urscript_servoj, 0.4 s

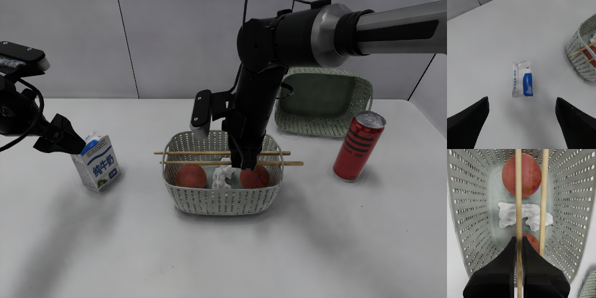R joints 36 119 -92 3 60 -56, 352 -43 96, 7 13 -99, 100 -1 7, 5. L joints 4 85 -52 -24 36 45, 345 254 152, 43 -24 -87, -48 -88 0, 85. Camera 6 -13 446, 73 -1 -68, 0 -100 2
servoj([0.6249, 2.0693, -1.5980, 0.0442, 1.0432, -0.9748]) # right
rq_move(241) # right
servoj([0.0674, 1.4765, -0.9008, -0.4184, 0.6324, 0.7916]) # left
rq_move(39) # left

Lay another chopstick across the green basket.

servoj([0.6589, 2.0642, -1.5748, 0.0554, 1.0149, -0.9489]) # right
rq_move(255) # right
